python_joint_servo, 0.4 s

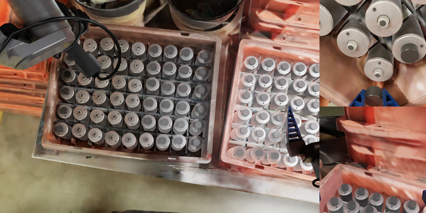R joints 29 -11 -30 -132 97 -46 33, 339 -318 229, 93 25 -27, 27 -96 2, 101. L joints -83 55 -88 -84 -102 -61 -9, 490 223 127, 23 5 -97, -70 70 -13, 15. Camera 180 -12 1020, 17 1 -98, 7 -100 0
right.servo_j([0.509, -0.200, -0.522, -2.296, 1.692, -0.795, 0.574])
right.gripper.move(0.101)
left.servo_j([-1.457, 0.963, -1.533, -1.460, -1.774, -1.063, -0.152])
left.gripper.move(0.015)

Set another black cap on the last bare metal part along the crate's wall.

left.servo_j([-1.443, 0.951, -1.540, -1.444, -1.784, -1.048, -0.152])
left.gripper.move(0.000)
